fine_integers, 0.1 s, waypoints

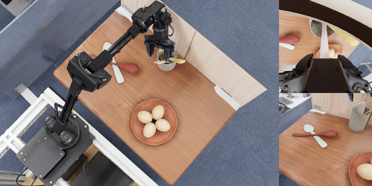R 371 -67 152, -38 -38 -85, 31 -91 27, 46. Camera 51 -298 1210, 17 18 -97, 67 -74 -2
37136,-6746,15210,27070,3563,-6237,4642

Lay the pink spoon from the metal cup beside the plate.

37370,-6527,14626,26793,3221,-6881,4524
